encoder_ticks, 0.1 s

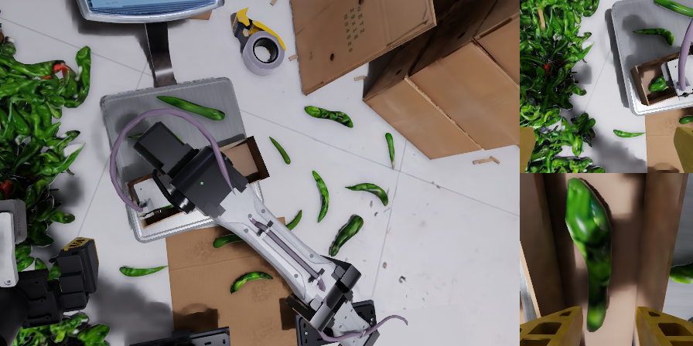R joints 43 143 142 -84 1 -65, 366 153 193, 6 5 -100, 95 30 8, 33. L joints 40 90 110 -88 19 36, 280 347 410, 48 -2 -88, 0 -100 2, 94. Camera 314 177 851, 9 -26 -96, -9 -96 25
2534,3680,3665,1090,2056,1310,33,2501,3074,3299,1049,2268,2455,94

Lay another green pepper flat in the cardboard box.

2534,3658,3670,1089,2051,1310,31,2501,3074,3299,1049,2268,2455,94
